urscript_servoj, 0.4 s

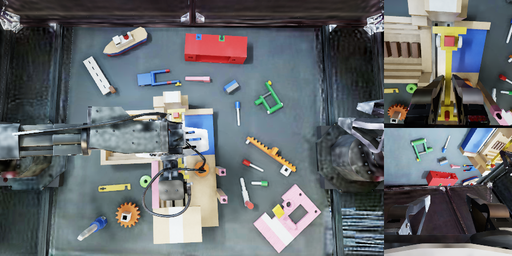R joints 15 -63 43 -36 79 82, 75 -303 299, 43 57 -70, -46 81 37, 61. L joints 4 14 2 -1 70 88, 33 35 136, 0 -6 -100, 10 -99 6, 9. Camera 0 1 699, 12 0 -99, 1 -100 0
servoj([0.2694, -1.0912, 0.7487, -0.6236, 1.3826, 1.4348]) # right
rq_move(0) # right
servoj([0.0742, 0.2487, 0.0367, -0.0095, 1.2163, 1.5283]) # left
rq_move(216) # left

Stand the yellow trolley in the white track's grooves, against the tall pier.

servoj([0.2703, -1.0821, 0.7388, -0.6315, 1.3843, 1.4364]) # right
servoj([0.0803, 0.2601, 0.0557, -0.0079, 1.2235, 1.5598]) # left
rq_move(255) # left
